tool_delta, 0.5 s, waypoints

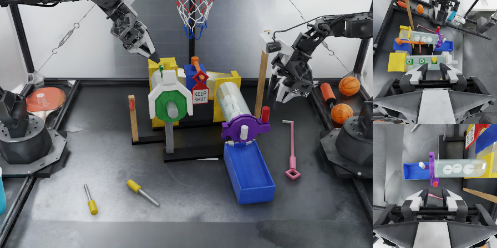R 220 537 837, -42 90 -6, -14 0 99, 38. L -76 423 864, 66 75 -6, 13 -20 -97, 36. Camera 729, 0 59 81, 100 0 0

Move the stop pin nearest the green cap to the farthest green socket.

R500500500500500500501 L496503505500499500501
